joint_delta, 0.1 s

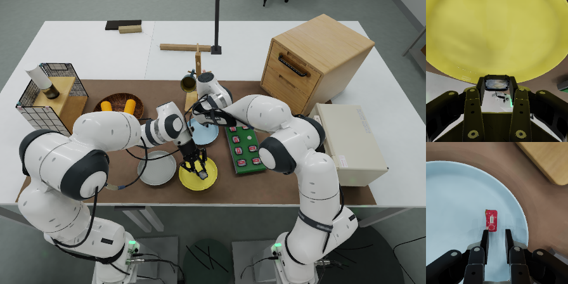R joints 27 35 5 -89 -9 124 -1, 598 -9 28, 4 -2 -100, 64 -76 4, 23. L joints -15 7 -21 -132 -43 117 -46, 303 26 57, -51 -42 -75, 63 -77 0, 37. Camera -156 -12 1037, 53 -2 -85, -1 -100 2

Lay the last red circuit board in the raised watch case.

R488508512517521480478499 L528394526424442513444463
